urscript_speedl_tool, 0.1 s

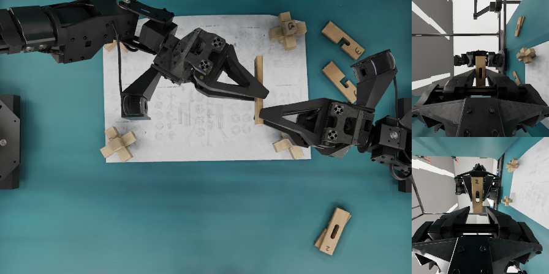R 82 465 42, -97 0 25, 0 100 0, 43. L 66 464 72, 86 0 -50, 0 100 0, 27. Camera 698, 0 100 2, 100 0 0

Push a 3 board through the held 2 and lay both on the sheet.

speedl(in_tool([0.015, 0.051, -0.124, -0.32, -0.08, -0.31]), a=5) # right
rq_move(81) # right
speedl(in_tool([0.000, 0.000, 0.000, 0.00, 0.00, 0.00]), a=5) # left
rq_move(255) # left
